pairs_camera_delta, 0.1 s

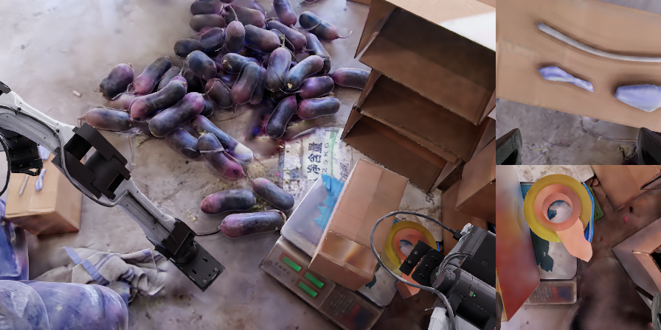R 369 211 843, 24 10 97, 80 54 -26, 98. L -521 -16 1053, -13 47 88, -30 -86 42, 79. Camera 1213, 0 -42 -91

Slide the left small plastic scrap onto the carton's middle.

R: position x=+0 y=+0 z=+0 rotation rx=+0.0 ry=+0.0 rz=-0.1 grip=+1 | L: position x=+2 y=-1 z=+0 rotation rx=+0.4 ry=+0.3 rz=-0.1 grip=+1
